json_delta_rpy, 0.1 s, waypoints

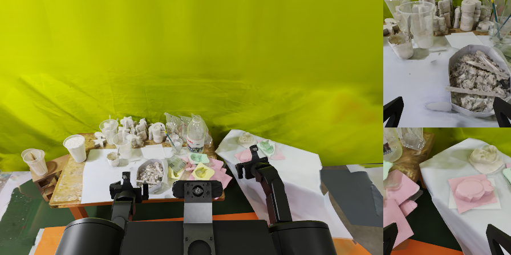R 533 -271 103, 79 19 -58, 25 -97 3, 99. L 440 228 99, 92 -1 -38, 0 -100 1, 99. Camera -175 36 961, 74 -5 -67, -4 -100 3

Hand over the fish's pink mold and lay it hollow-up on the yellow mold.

{"right": {"position": {"x": 51.6, "y": -25.4, "z": -14.1}, "rotation": {"roll": -2.1, "pitch": 8.9, "yaw": 6.9}}}
